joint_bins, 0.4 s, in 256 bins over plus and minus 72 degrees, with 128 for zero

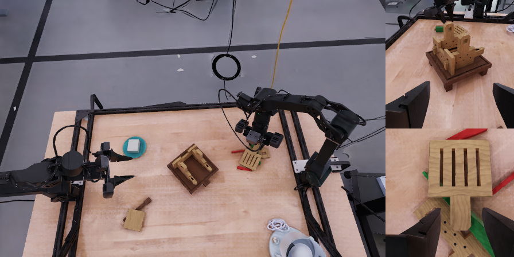R joints -46 102 62 -65 -15 -101, 143 -271 53, -36 2 -93, 57 80 -20, 36. L joints 9 28 15 -9 0 -1, 41 206 174, 15 -91 -38, -99 -16 0, 59. Camera -231 -5 996, 44 -1 -90, -6 -100 -1

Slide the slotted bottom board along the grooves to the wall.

129 130 124 135 128 129 30 128 128 128 128 128 128 175
